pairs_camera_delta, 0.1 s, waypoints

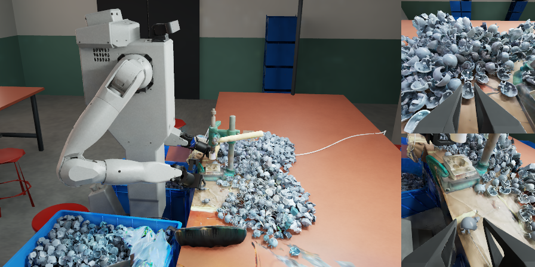R -5 245 1829, 52 33 79, 83 3 -56, 52. L 111 121 2136, 92 39 4, -10 34 -94, 23. Camera 899, 0 -94 -34

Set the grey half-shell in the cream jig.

R: position x=+0 y=+2 z=+1 rotation rx=+0.0 ry=+0.3 rz=-0.2 grip=-1 | L: position x=+2 y=+3 z=+1 rotation rx=+0.0 ry=+0.0 rz=-0.4 grip=-8
